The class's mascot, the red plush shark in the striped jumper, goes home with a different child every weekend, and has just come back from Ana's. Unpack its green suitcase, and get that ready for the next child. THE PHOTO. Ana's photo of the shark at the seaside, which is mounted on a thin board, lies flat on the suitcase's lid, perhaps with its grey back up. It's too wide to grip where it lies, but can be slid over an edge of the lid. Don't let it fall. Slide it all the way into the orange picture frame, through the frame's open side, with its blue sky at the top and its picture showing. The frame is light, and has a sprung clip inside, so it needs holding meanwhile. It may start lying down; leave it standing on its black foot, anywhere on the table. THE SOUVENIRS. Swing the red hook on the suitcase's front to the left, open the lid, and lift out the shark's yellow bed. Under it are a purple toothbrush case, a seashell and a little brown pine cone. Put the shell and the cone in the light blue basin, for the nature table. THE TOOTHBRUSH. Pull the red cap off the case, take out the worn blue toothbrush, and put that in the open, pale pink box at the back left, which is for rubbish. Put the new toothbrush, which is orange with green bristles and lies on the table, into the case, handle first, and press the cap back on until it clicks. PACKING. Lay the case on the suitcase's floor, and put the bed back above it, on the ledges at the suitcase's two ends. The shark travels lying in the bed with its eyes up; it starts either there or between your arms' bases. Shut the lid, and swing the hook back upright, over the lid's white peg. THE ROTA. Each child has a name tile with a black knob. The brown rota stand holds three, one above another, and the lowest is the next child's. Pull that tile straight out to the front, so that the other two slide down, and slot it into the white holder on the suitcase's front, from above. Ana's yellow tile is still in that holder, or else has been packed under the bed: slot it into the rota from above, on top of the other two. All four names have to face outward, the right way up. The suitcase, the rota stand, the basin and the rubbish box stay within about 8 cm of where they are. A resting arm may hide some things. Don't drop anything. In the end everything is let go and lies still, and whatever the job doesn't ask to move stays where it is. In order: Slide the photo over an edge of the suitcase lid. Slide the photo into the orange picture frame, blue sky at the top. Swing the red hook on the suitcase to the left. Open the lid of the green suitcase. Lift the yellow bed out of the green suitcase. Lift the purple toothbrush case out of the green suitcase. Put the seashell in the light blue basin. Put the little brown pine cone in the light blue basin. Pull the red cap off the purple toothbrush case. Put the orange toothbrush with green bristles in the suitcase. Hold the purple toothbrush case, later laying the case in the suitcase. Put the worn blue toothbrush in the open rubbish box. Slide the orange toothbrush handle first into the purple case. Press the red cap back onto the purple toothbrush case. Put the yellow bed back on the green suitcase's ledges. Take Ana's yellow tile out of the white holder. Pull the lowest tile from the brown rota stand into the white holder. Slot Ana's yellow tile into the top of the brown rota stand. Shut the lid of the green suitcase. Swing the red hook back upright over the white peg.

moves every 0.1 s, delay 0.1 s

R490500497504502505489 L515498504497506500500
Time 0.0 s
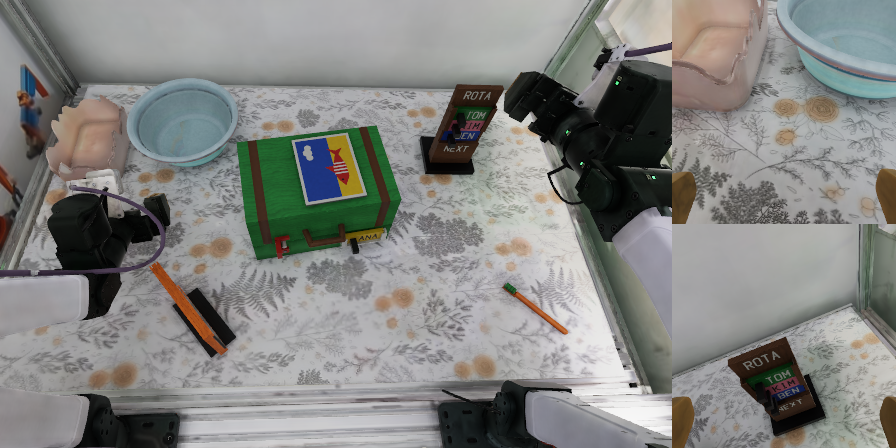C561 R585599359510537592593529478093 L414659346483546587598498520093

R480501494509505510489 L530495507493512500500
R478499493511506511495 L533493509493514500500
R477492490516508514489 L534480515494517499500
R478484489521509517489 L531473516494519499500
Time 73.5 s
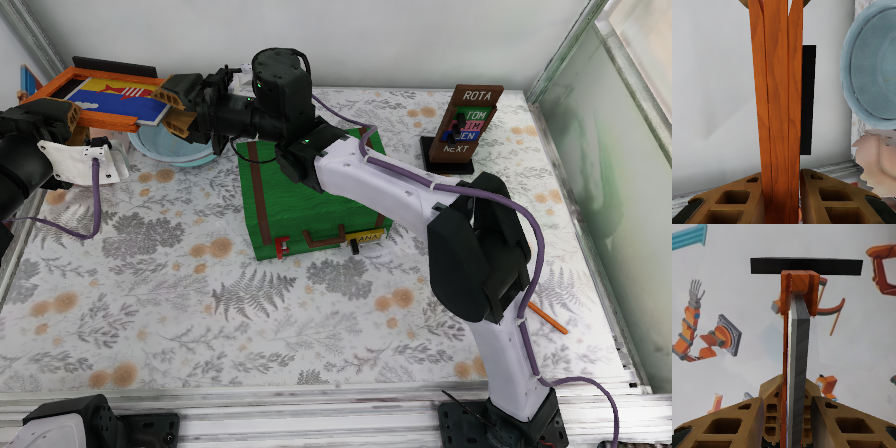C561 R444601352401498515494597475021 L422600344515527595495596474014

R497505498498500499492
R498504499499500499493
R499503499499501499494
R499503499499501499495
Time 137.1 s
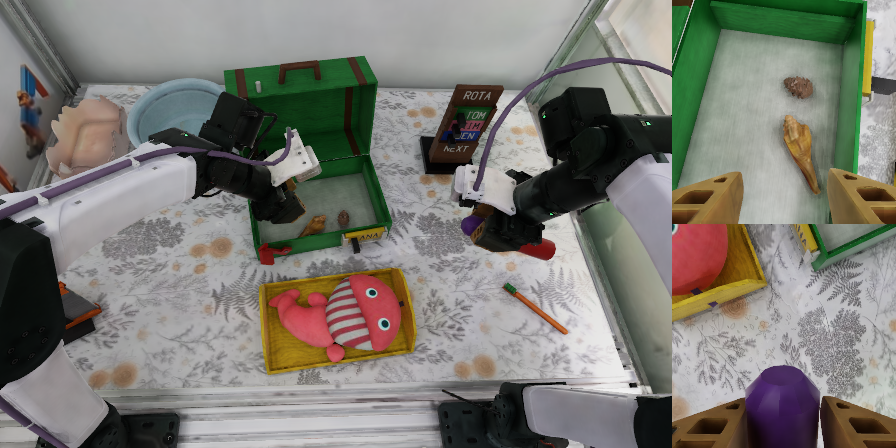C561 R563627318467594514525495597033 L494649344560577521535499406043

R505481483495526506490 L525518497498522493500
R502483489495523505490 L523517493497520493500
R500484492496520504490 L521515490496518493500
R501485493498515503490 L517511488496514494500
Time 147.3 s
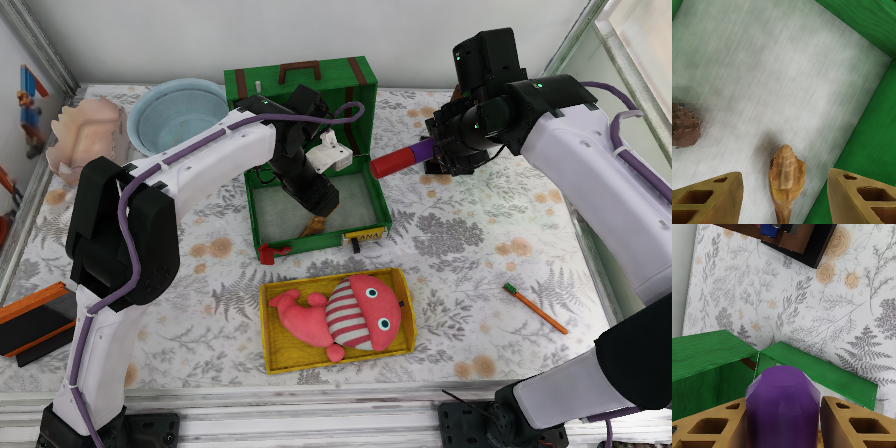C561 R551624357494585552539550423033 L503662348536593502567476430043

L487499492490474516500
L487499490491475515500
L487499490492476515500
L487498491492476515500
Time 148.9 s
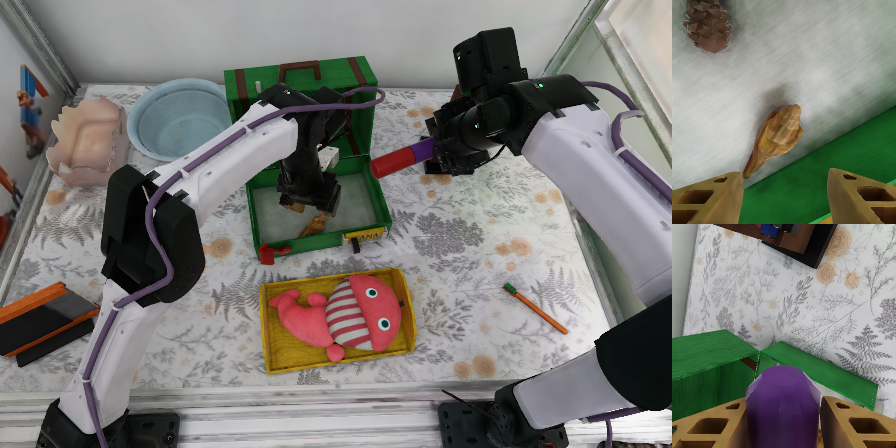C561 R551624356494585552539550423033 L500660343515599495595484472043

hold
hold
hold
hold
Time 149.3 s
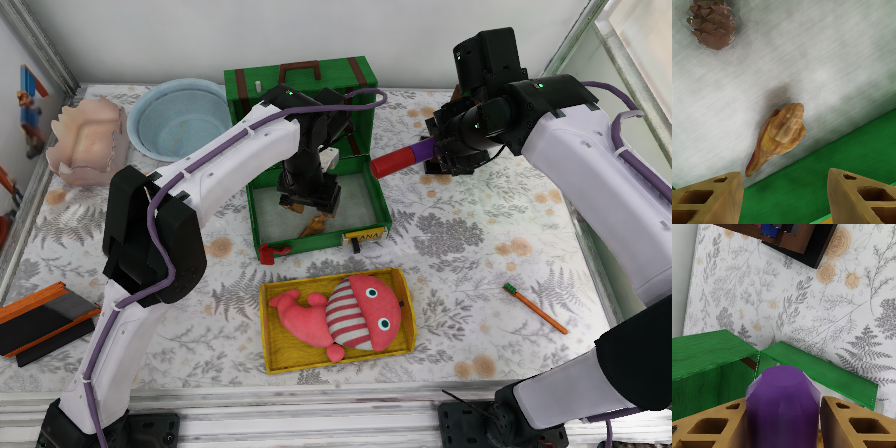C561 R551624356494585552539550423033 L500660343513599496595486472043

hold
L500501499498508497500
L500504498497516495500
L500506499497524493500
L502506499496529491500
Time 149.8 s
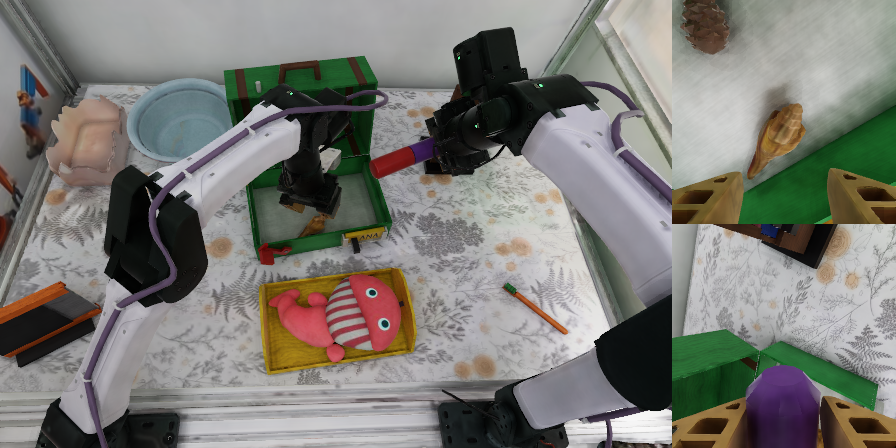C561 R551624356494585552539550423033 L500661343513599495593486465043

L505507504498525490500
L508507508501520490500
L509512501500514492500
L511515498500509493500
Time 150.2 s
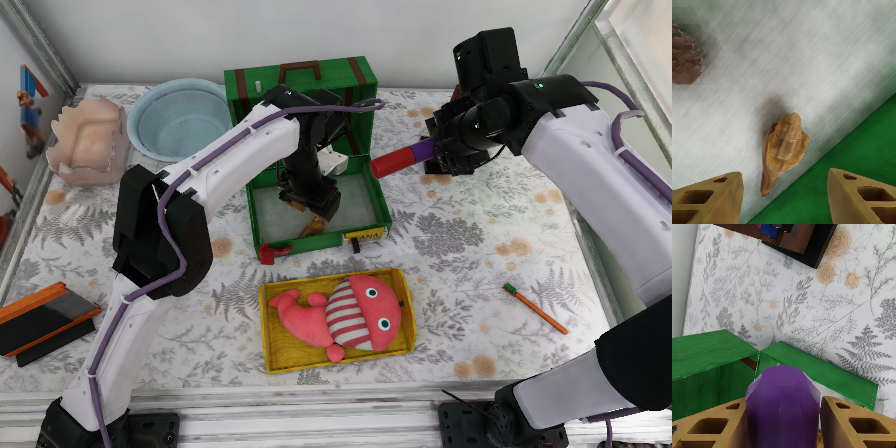C561 R551624356494585552539550423033 L500664344516598491583481447043

L511518497500505494500
L509517496499504495500
L507513498499503495500
L506510498499503496500
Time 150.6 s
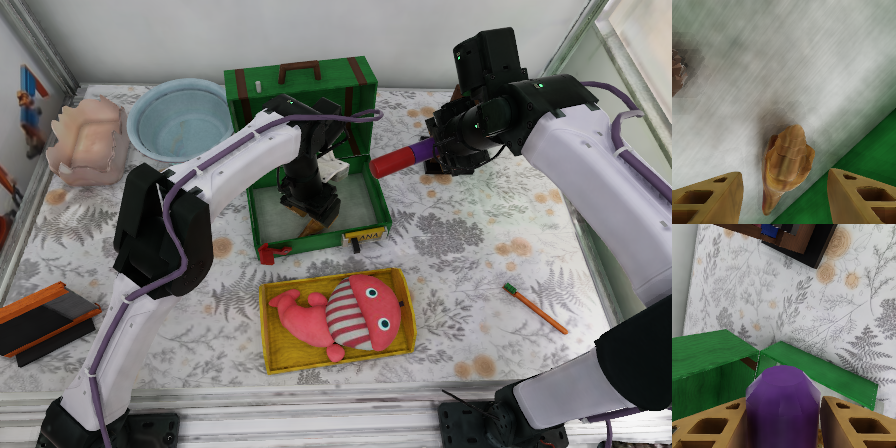C561 R551624356494585552539550423033 L500668344517598490581480445043

L504513496498503497500
L503514494498503498500
L502516494498503499500
L502516494498503499500
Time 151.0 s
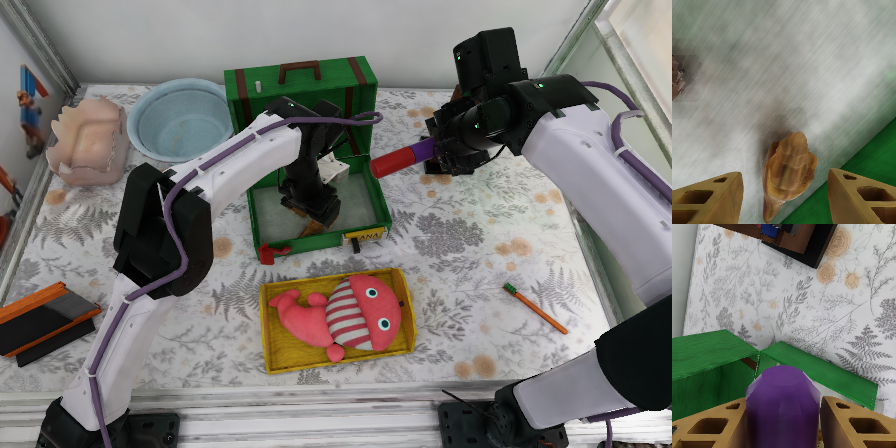C561 R551624356494585552539550423033 L500670344517598490581480445043

L503513496498503499500
L503511496499503499500
L503509497499503499500
L503507497499503498500
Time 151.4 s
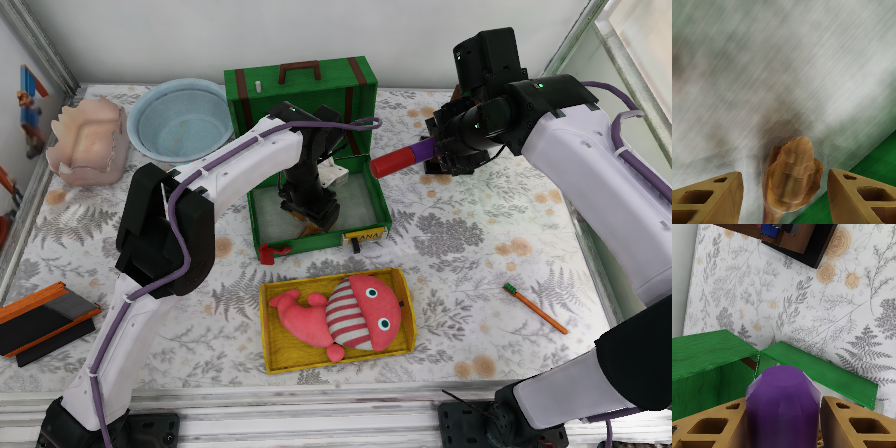C561 R551624356494585552539550423033 L500672343516598488581480445043

L503506498500503498500
L503506498500503498500
L502506497
L503503498
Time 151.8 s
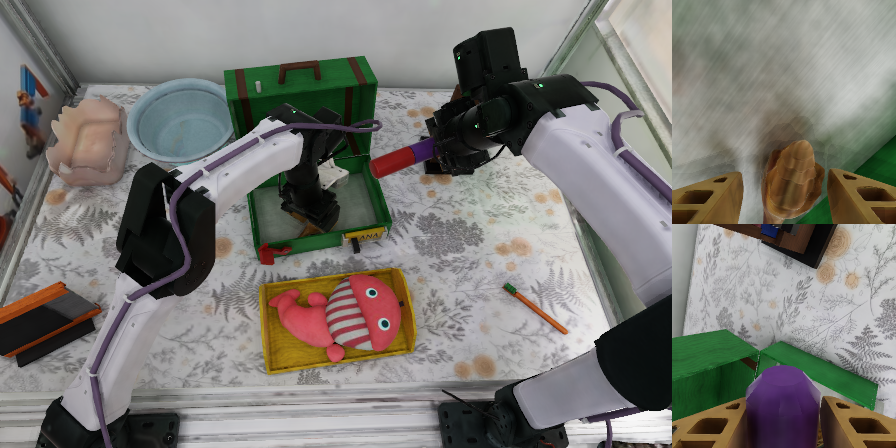C561 R551624356494585552539550423033 L500673343516598488581480444043

L503500499
L502498498
L502498498
L501498498
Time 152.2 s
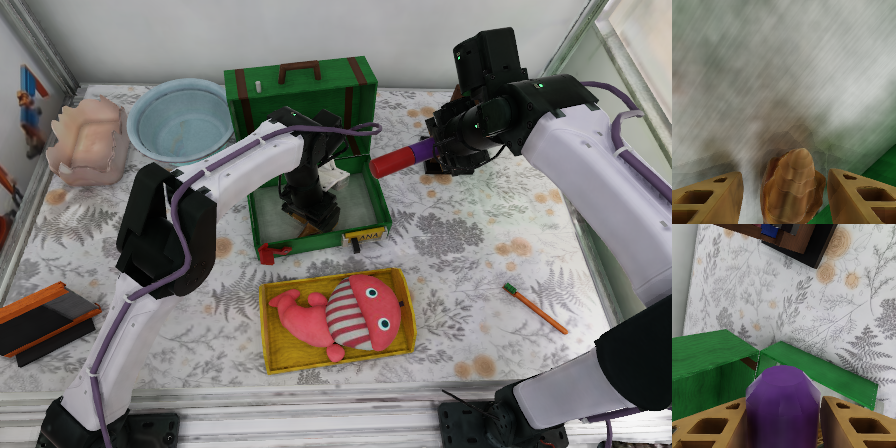C561 R551624356494585552539550423033 L500674343516598489580480443043

L501498498
L501498498
L501498498
L501498498
L501498498
L501498498
L501498498
L501498498
L501498498
L501498498
L500498498
L500498498
L500498498499500500495
L500498498499500500495
L499498499500500500490
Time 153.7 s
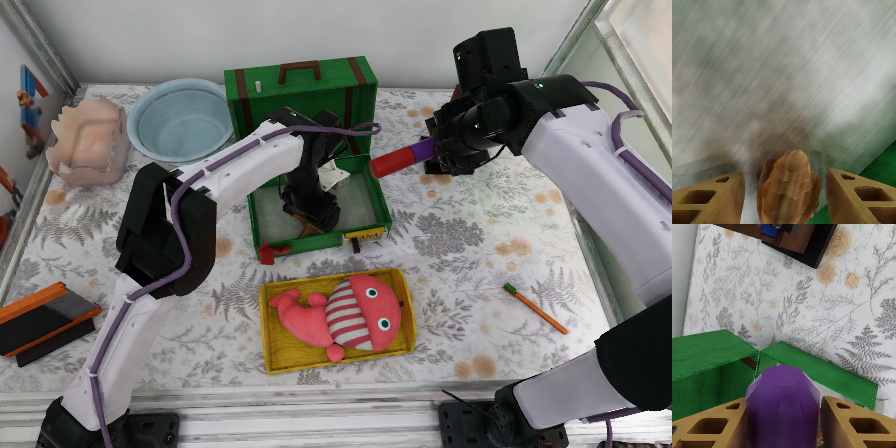C561 R551624356494585552539550423033 L501674343518598488579478443040

L498499500500499502490
L497498501501500502490
L497498503501499502490
L497498503501499502495
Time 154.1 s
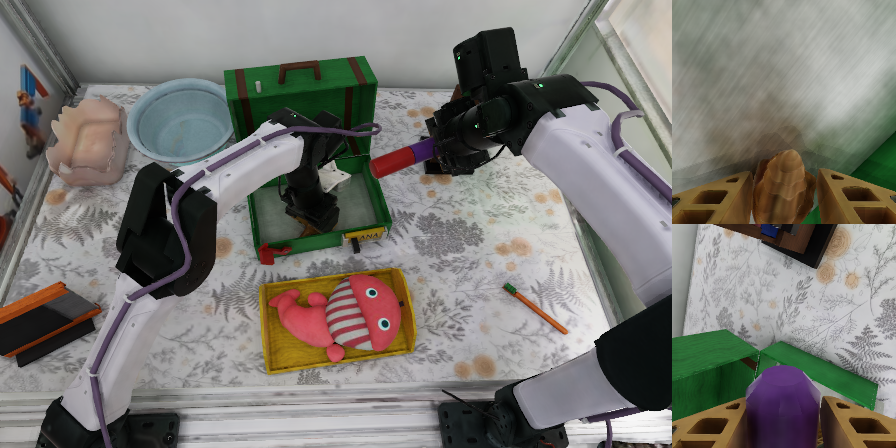C561 R551624356494585552539550423033 L502674342519597486579477443032

L497498503501499502495
L488477501500500504495
L480457500499502505505
L481443509503498502500
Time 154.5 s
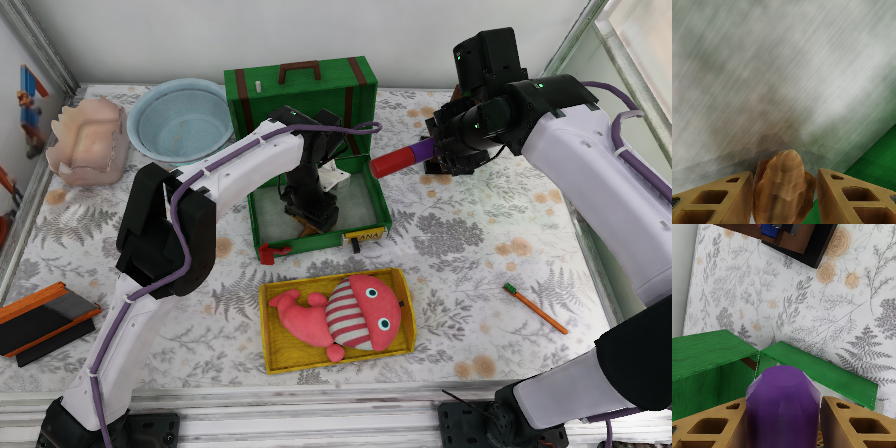C561 R551624356494585552539550423033 L501671342517597485579478443032

L482439519508495500500
L471440517510489500500
L460439514511484500500
L449437508510480500500
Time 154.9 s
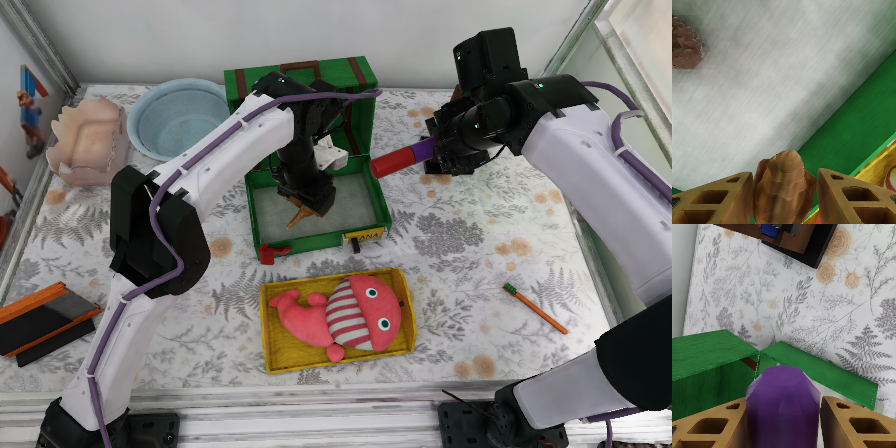C561 R551624356494585552539550423033 L497655343518598489581479445032

L446439506510479500500
L445445508510477500500
L445452510509476500500
L450465519508477499500
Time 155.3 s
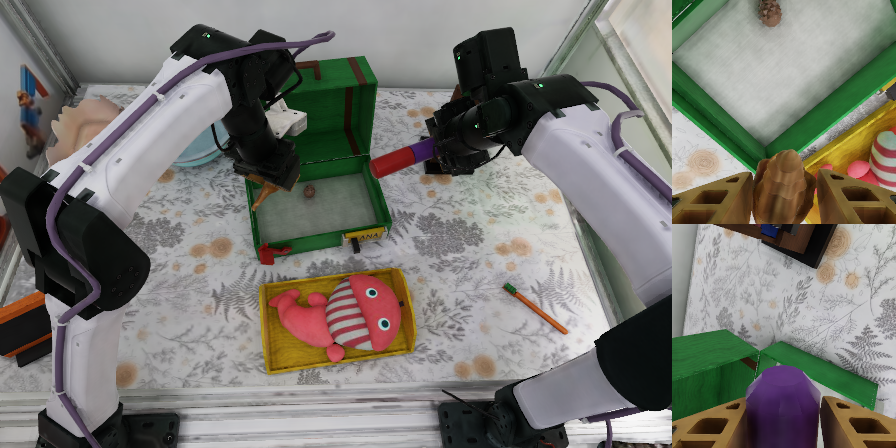C561 R551624356494585552539550423033 L482635343521598501590481460032

L455475526508477498500
L463484528507480498500
L467490534508481496500
L468491540509481495500
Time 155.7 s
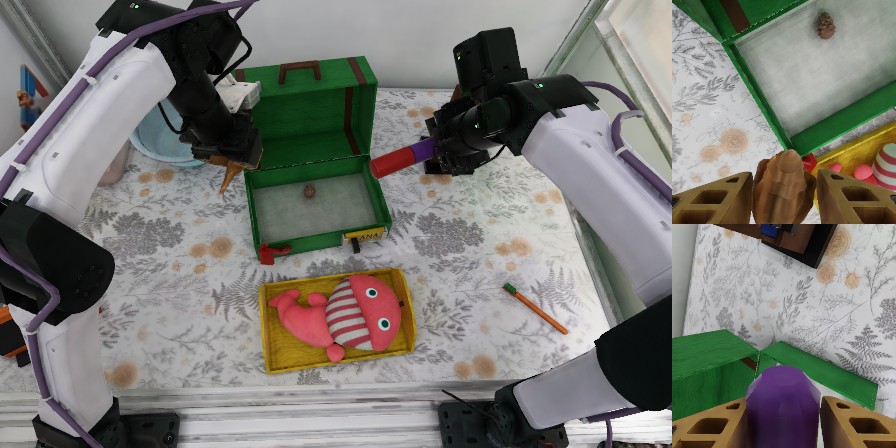C561 R551624356494585552539550423033 L469628347521597508596481479032

L469492544510481495500
L471494550511480494500
L474499555512481493500
L476507558511481493500
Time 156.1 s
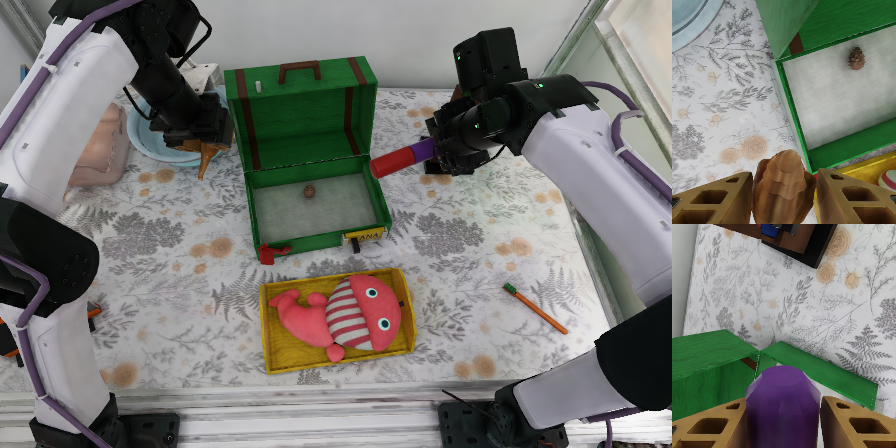C561 R551624356494585552539550423033 L458626354521597515598479495032

L478515561510481492500
L481517563511481492500
L483516565512481492500
L489509553512486493500
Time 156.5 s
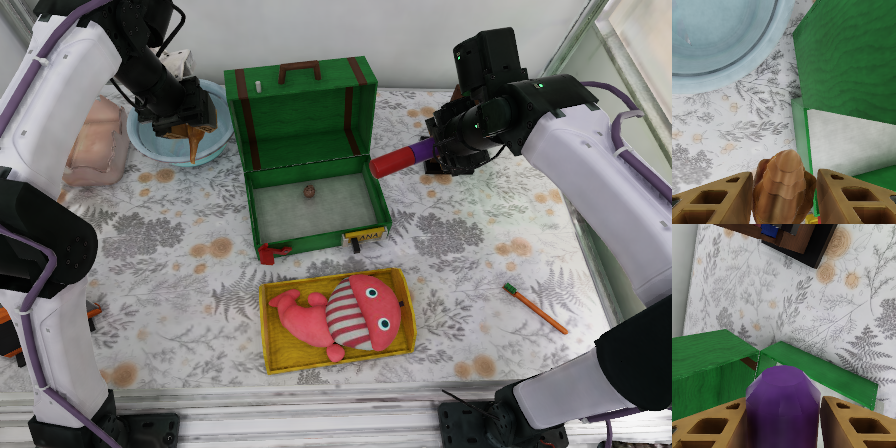C561 R551624356494585552539550423033 L450630365522595522596475512032

L489510554513486493500
L487512555513485493500
L483518562513483492500
L485517554511486494500
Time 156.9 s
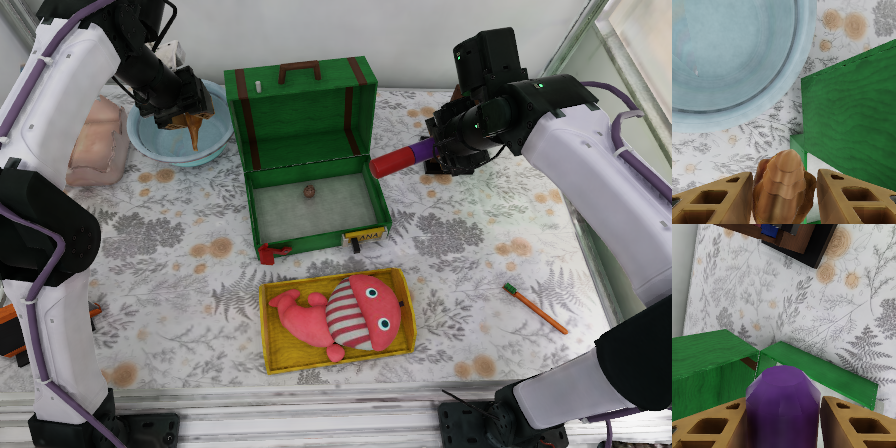C561 R551624356494585552539550423033 L447633374522593530593471522032

L483516554512485494500
L482513555513484494500
L478514561515482494500
L474520564516482494500
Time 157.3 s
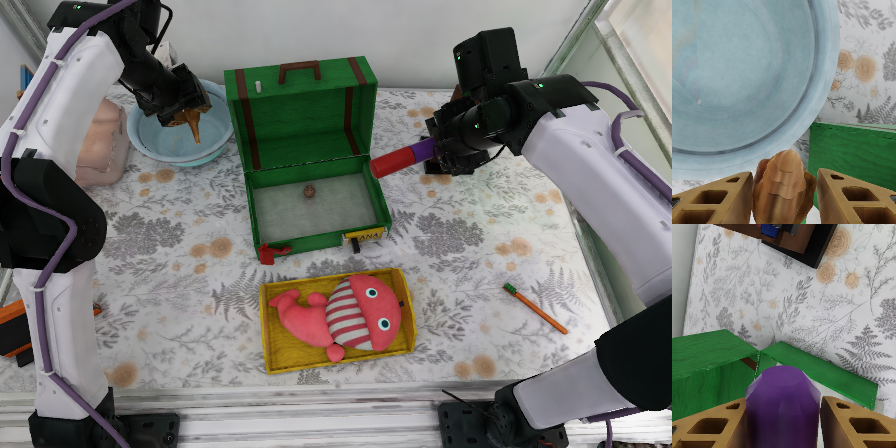C561 R551624356494585552539550423033 L443639383522591536588466533032

L473525563515482495500
L473524562516482495500
L476529557515484496500
L478531552515486497500
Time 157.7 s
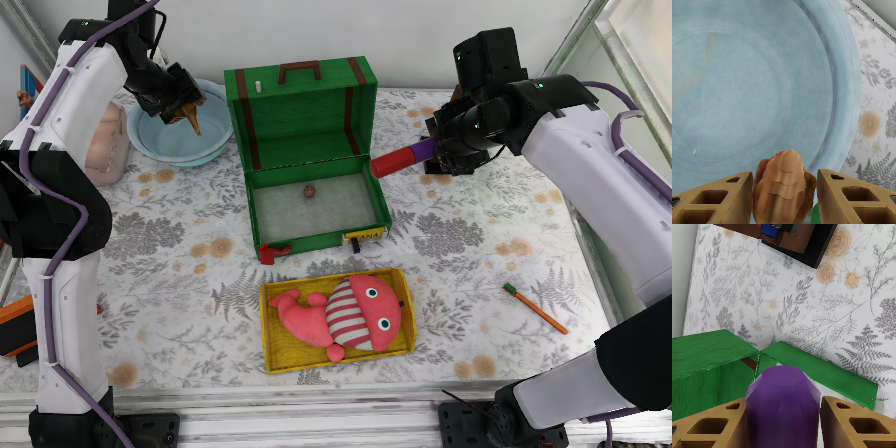C561 R551624356494585552539550423033 L437647394520588543581460543032

L480528544514489498500
L483534532510492499500
L485536524507494500500
L486536520506495501500
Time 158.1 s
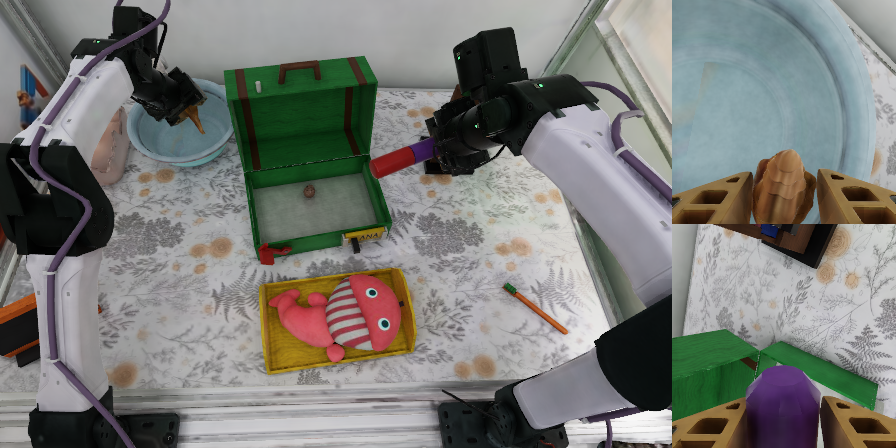C561 R551624356494585552539550423033 L436655400519585549577456547032

L487532519506495501500
L487529518506495501500
L487525518506496501500
L487521518506496501500
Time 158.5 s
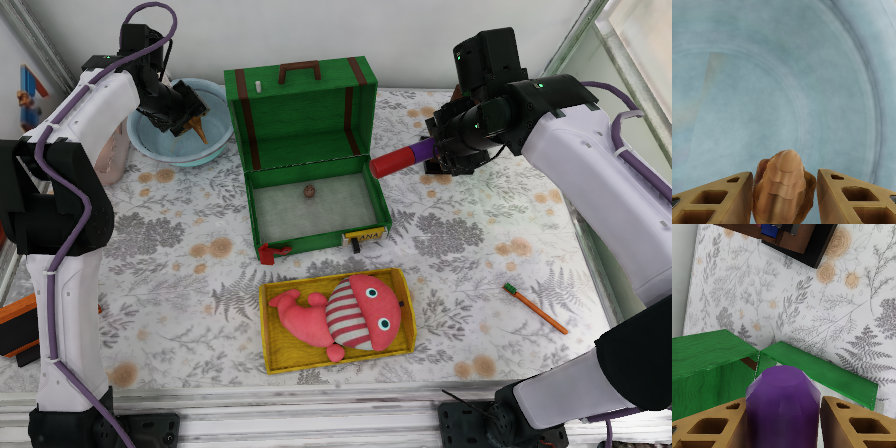C561 R551624356494585552539550423033 L435661400519586548576456548032

L488519517506496501500
L490520515505497501500
L492521514504497501500
L493520514505498500500
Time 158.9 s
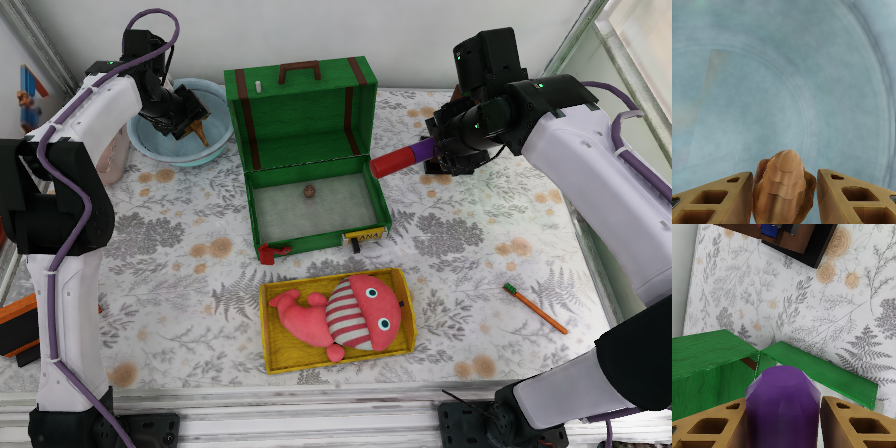C561 R551624356494585552539550423033 L435663400519586548576456548032

L494521513505498500500
L494520513505498500500
L493515515505498500500
L493510517506498500500
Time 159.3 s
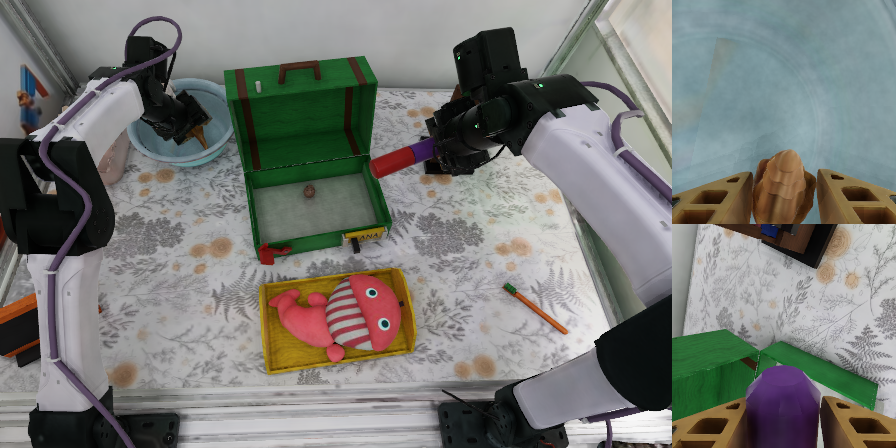C561 R551624356494585552539550423033 L435666399519586546576457549032

L493510517506498500500
L494510517506498500500
L494510517506498500500
L494508516506498500500
L494501514506498500500
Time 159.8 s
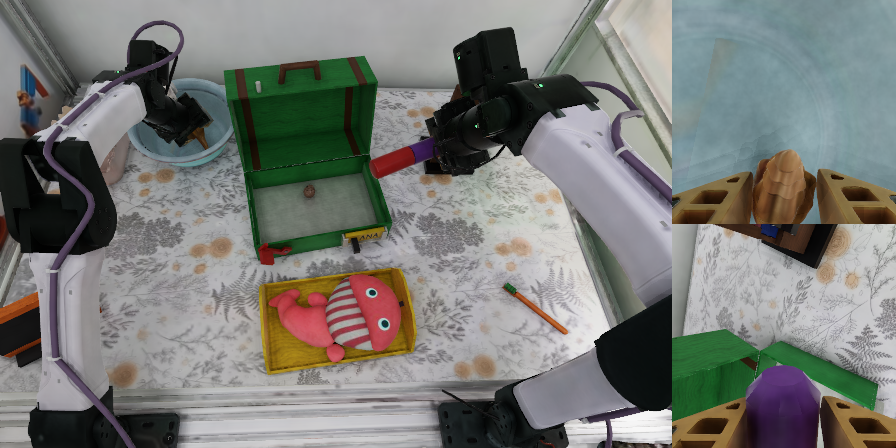C561 R551624356494585552539550423033 L435669399519586547576457549032

L494495512506498500500
L496495509505498501500
L498497505
hold
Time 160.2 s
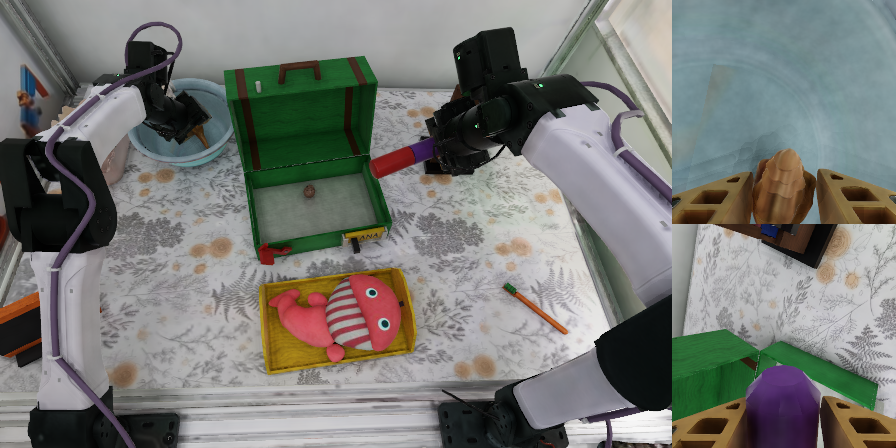C561 R551624356494585552539550423033 L434669403519584551575454547031

hold
L500501497
L500502497
L500501497
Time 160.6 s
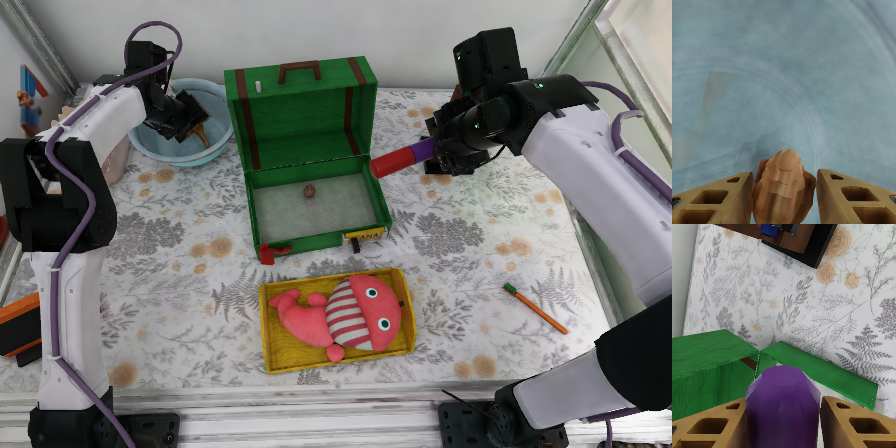C561 R551624356494585552539550423033 L434669403518583552575454547031

hold
L501498499
L501497500
L500497500
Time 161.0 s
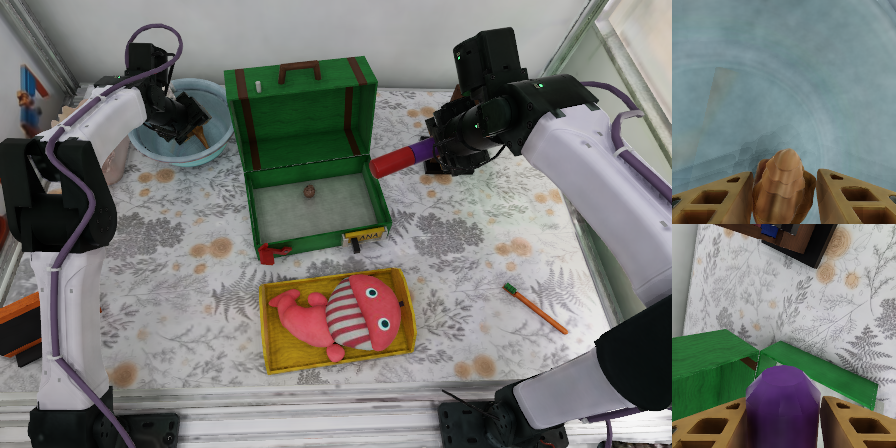C561 R551624356494585552539550423033 L434670403518584551575455548031

L500497500
L500497500
L500497500
L500497500
L500497500
L500497500500500500514
L500497500500500500511
L500497500500501500506
L500497500
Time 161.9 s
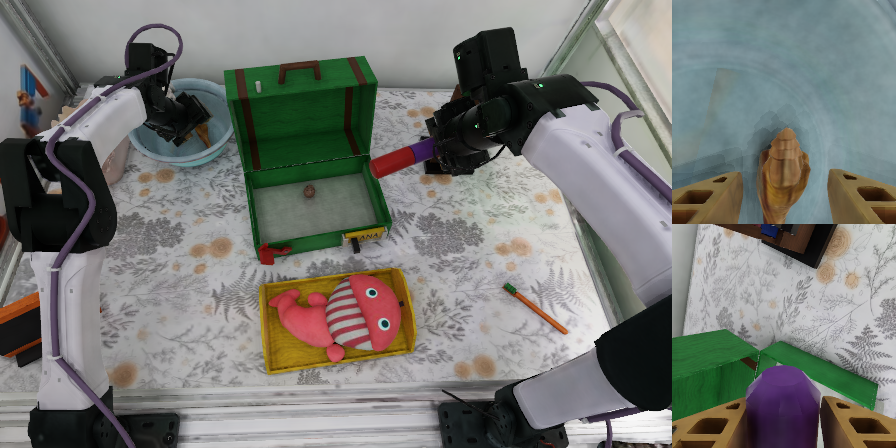C561 R551624356494585552539550423033 L434670403517584551575455548043

L501497500
L501497500
L501497500
L501497500
L501483502502501499500
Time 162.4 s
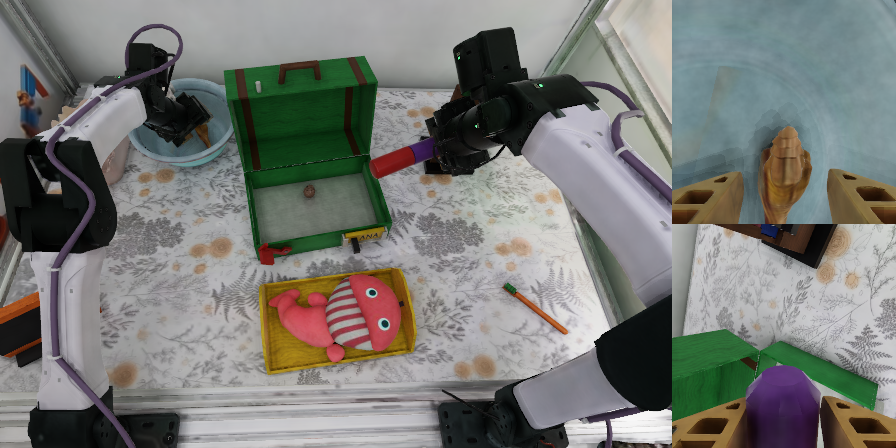C561 R551624356494585552539550423033 L434670402517584551575455548042

L501469503504500499500
L500454495500501501500
L499442486496501502500
L498429485499502505500
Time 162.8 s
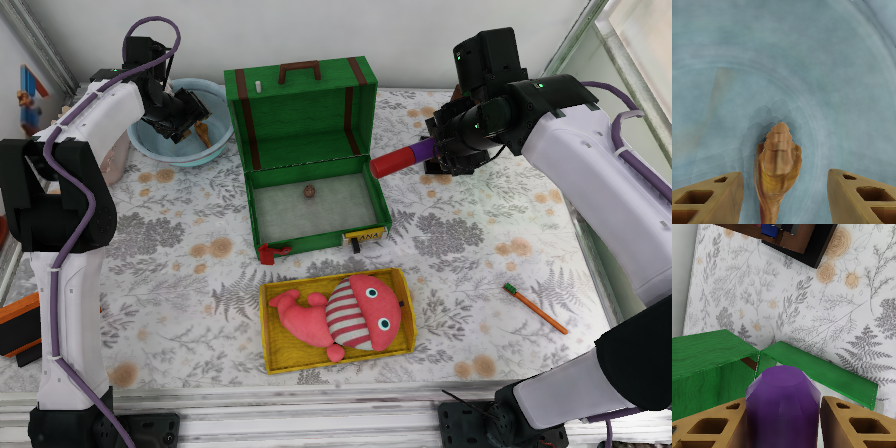C561 R551624356494585552539550423033 L434665402517585550575456549042

L498427483502502508500
L500444471500503511500
L505459462498504512500
L509473457496505513500
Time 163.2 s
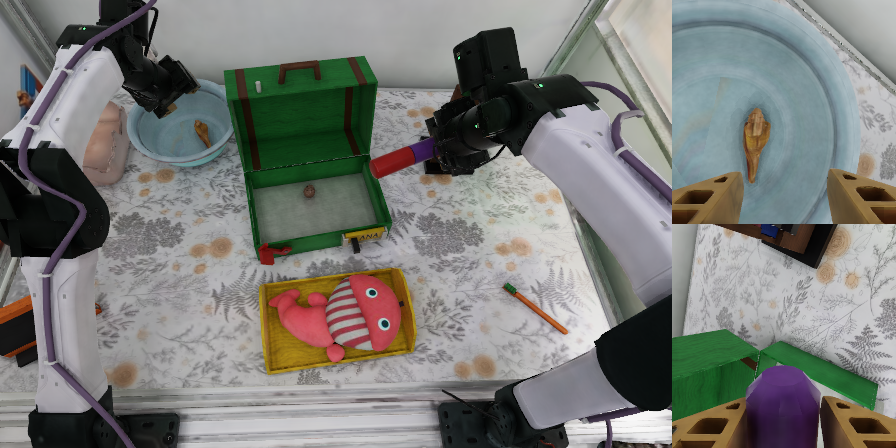C561 R551624356494585552539550423033 L433644399513584552578459547042

L509482455496505513500
L507486456497504512500
L504486458499503512500
L503484459502503511500
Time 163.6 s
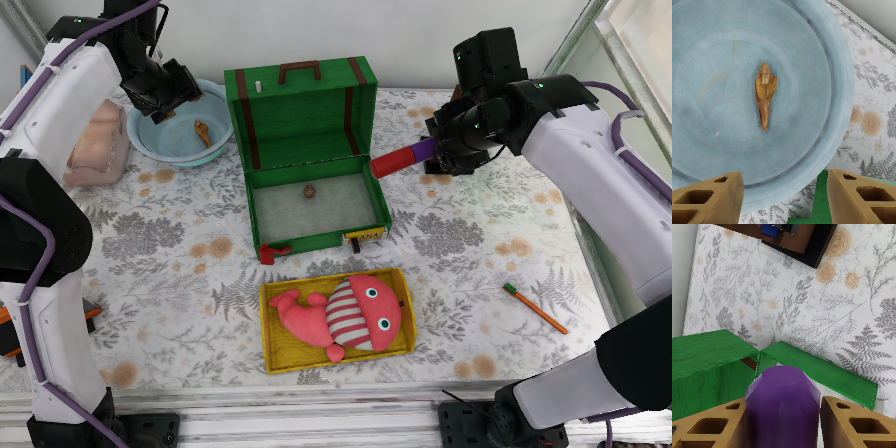C561 R551624356494585552539550423033 L438637385507588548584469544042

L504484459504503511500
L505485463505502510500
L511488468507503510500
L516492471509503509500
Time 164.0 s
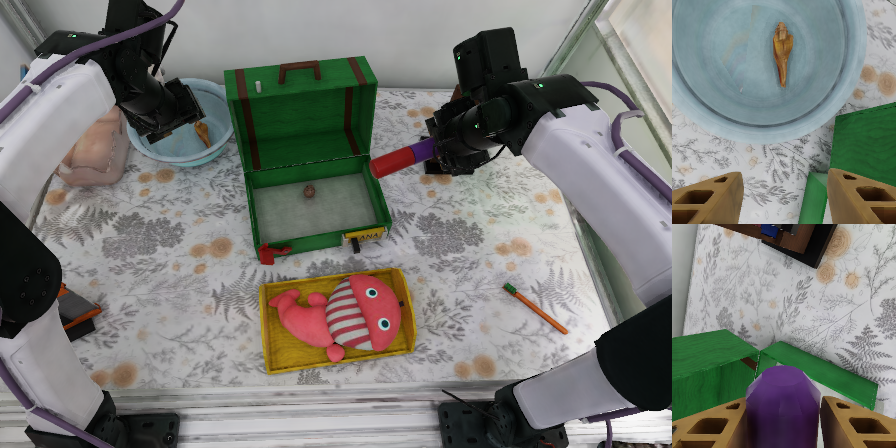C561 R551624356494585552539550423033 L441633370501588547588477541042

L519497472509503509500
L524502479510503508500
L527506486511503507500
L530511489510503507500
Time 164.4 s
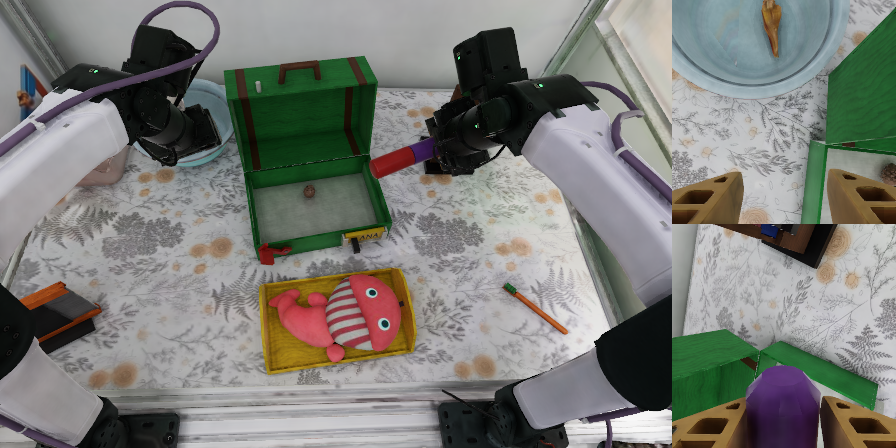C561 R551624356494585552539550423033 L450633359498586551593483533042

L522509494509501505500
L523509499510501504500
L525510502511501504500
L530514502511502505500
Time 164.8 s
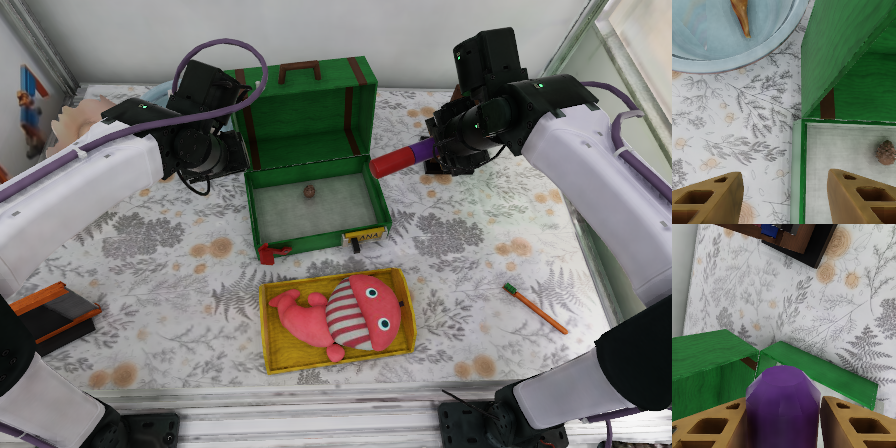C561 R551624356494585552539550423033 L460638355496584554596488525042

L526512503510501504500
L527517506509502504500
L527524509508502505500
L533532509508503506500
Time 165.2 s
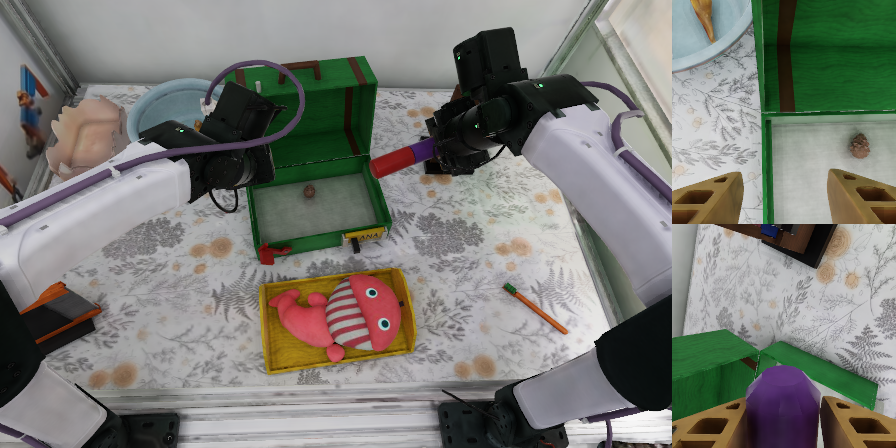C561 R551624356494585552539550423033 L471639354498579562598489518042

L527532506506503506500
L528531506507503505500
L529528509508503505500
L533530511509504506500
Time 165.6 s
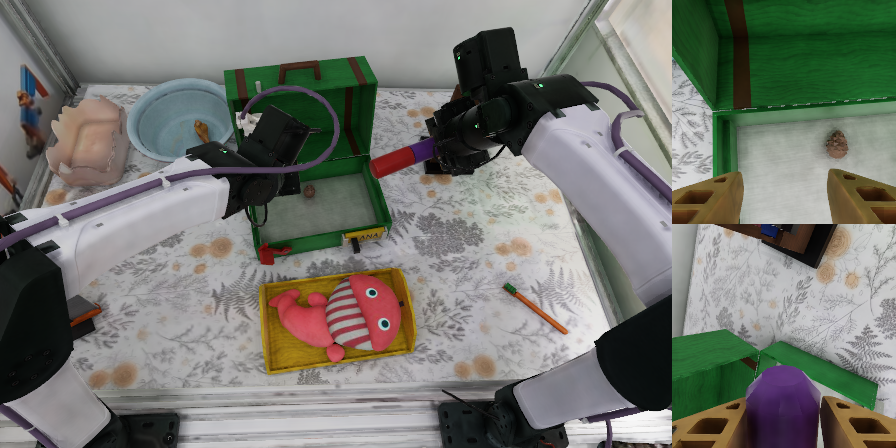C561 R551624356494585552539550423033 L482646355499575566599491512042

L528528509508504506500
L522527506506503505500
L516522505505502504500
L513523504504501504500
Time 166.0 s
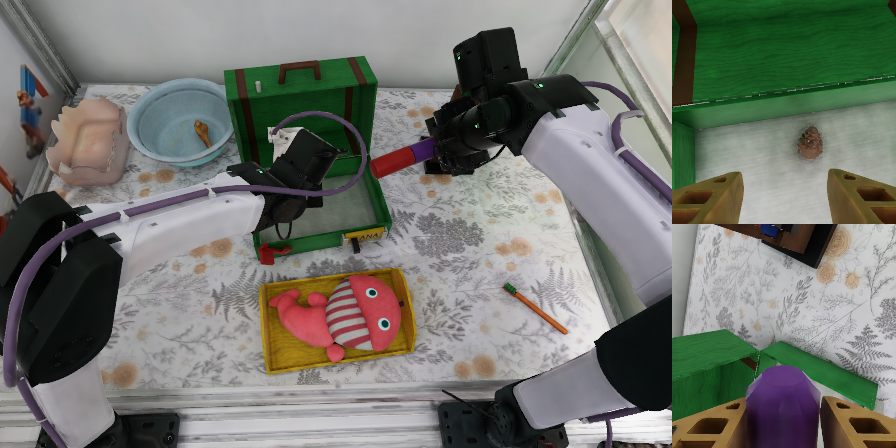C561 R551624356494585552539550423033 L491653356500573569600495505042

L512525502503501504500
L510523501502501504500
L507520502502501503500
L506518502502500503500
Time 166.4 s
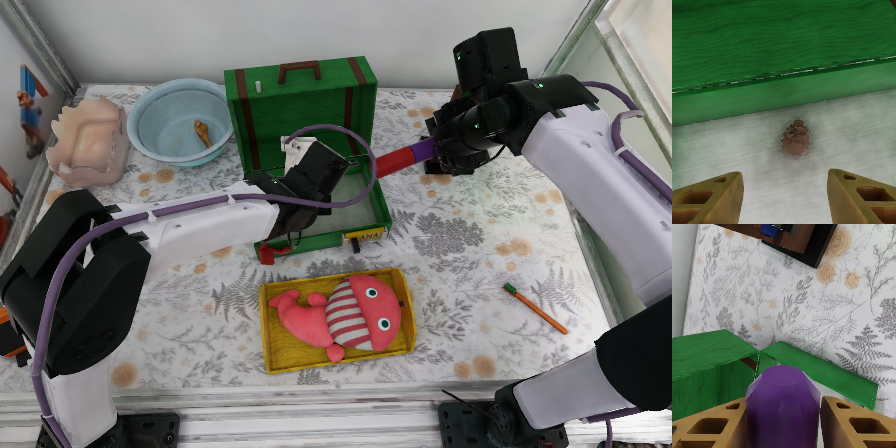C561 R551624356494585552539550423033 L495658355500572569600497503042

L505517503502500503500
L505518502502500503500
L505516502502500503500
L504515502503500503500
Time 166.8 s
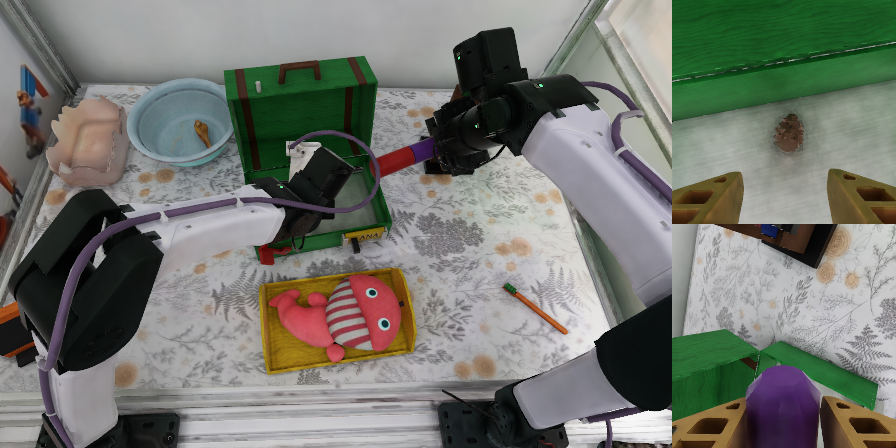C561 R551624356494585552539550423033 L496660355500573569600498502042

L504514502503499502500
L503513503502499502500
L501513503502499502500
L499512503502499503500
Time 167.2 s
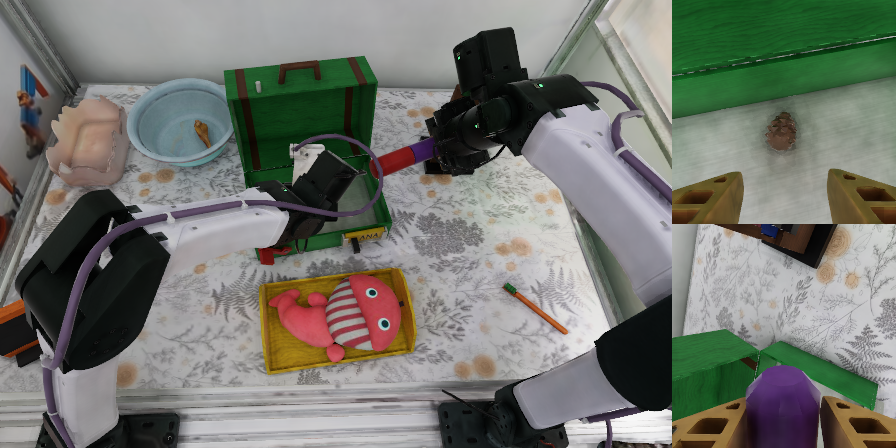C561 R551624356494585552539550423033 L497661355501572569600498501042

L500511503502499502500
L499511503502499502500
L499511503502499502500
L499510502
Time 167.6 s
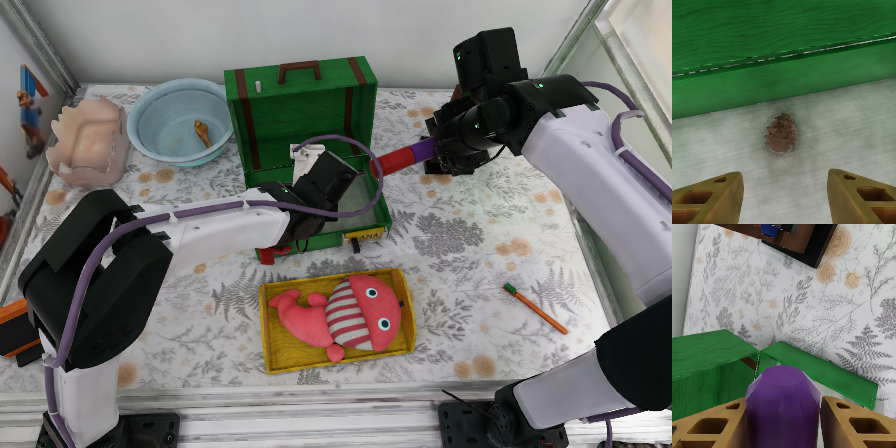C561 R551624356494585552539550423033 L498662355501572570600498502042

L499508500
L499505499
L498503498
L498504498
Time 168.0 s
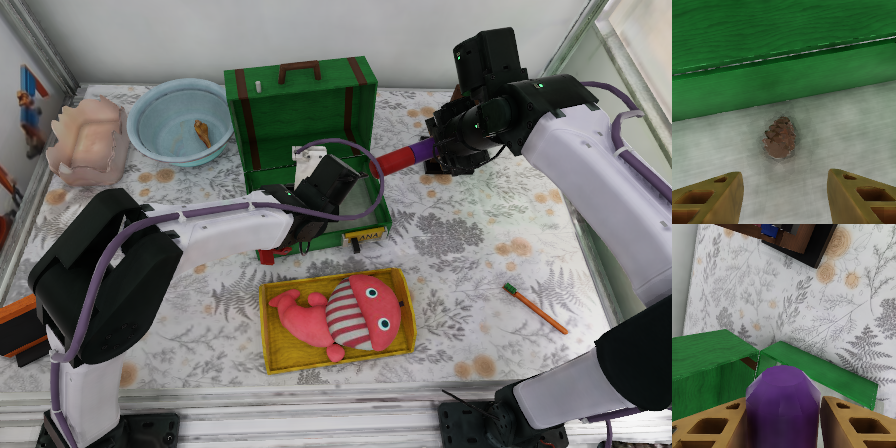C561 R551624356494585552539550423033 L498663356499570571600499502042

L497504498
L498502499
L499501499
hold
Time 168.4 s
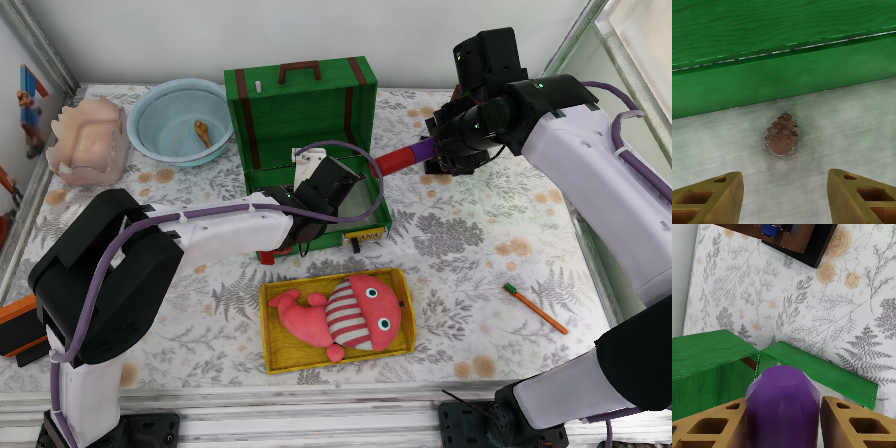C561 R551624356494585552539550423033 L498664356499571571600499502042

hold
L498508508499496500500
L496514514499493499500
L497515518499491499500
L501508520501493497500
L502499521502494495500
